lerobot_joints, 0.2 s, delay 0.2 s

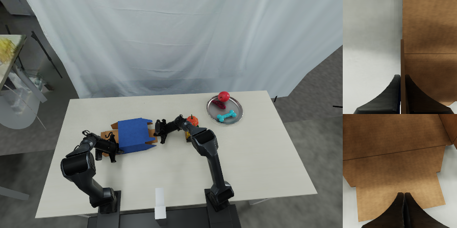R joints -2 133 -84 64 42 -110, 389 47 14, 4 67 -74, 100 -6 0, 0. L joints 12 98 -43 -39 52 -56, 264 245 46, 9 -49 -87, 98 18 0, 3. Camera -149 -11 1054, 56 -4 -83, -3 -100 3
{"right_j1.pos": -1.7, "right_j2.pos": 133.2, "right_j3.pos": -84.2, "right_j4.pos": 64.0, "right_j5.pos": 42.4, "right_j6.pos": -109.6, "right_grip.pos": 0, "left_j1.pos": 11.9, "left_j2.pos": 97.9, "left_j3.pos": -43.2, "left_j4.pos": -39.0, "left_j5.pos": 51.8, "left_j6.pos": -56.2, "left_grip.pos": 3}

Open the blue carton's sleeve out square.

{"right_j1.pos": -4.9, "right_j2.pos": 126.9, "right_j3.pos": -81.8, "right_j4.pos": 58.7, "right_j5.pos": 45.7, "right_j6.pos": -105.2, "right_grip.pos": 0, "left_j1.pos": 12.0, "left_j2.pos": 97.9, "left_j3.pos": -43.2, "left_j4.pos": -38.8, "left_j5.pos": 51.9, "left_j6.pos": -56.7, "left_grip.pos": 0}
